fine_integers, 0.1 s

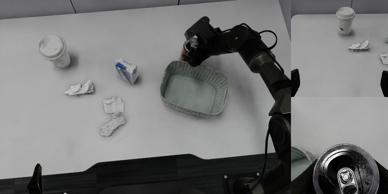R 447 -184 119, 35 40 -85, 74 -68 -2, 55. L 114 304 249, 86 -4 -50, -4 -100 0, 100. Camera 99 -2 859, 26 -2 -96, -9 -100 0
44749,-18424,11941,-25784,-11283,-7238,5534,11436,30361,24867,27034,-496,15541,9980

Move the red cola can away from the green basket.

43883,-22791,12626,-26347,-10324,-7378,1490,11440,30359,24869,27033,-496,15541,9980
